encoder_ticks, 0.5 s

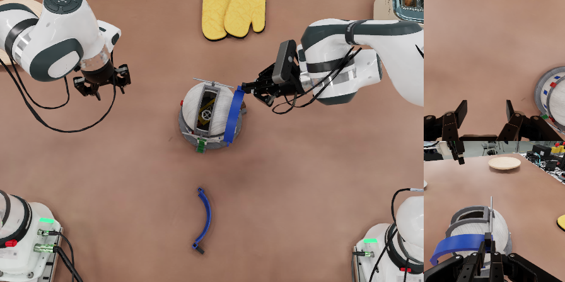R joints -6 3 47 -140 104 152 -132, 397 -101 200, 17 78 -61, 98 -21 0, 13. L joints -42 -18 6 -148 5 131 -60, 345 287 223, 2 1 -100, 36 -93 0, 65. Camera -143 -27 1090, 38 3 -92, 6 -100 0
1977,2077,2585,455,3231,3779,548,13,1565,1847,2120,368,2102,3533,1365,65

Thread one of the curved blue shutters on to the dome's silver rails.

1981,2104,2584,469,3236,3792,539,0,1565,1847,2120,368,2102,3533,1365,65
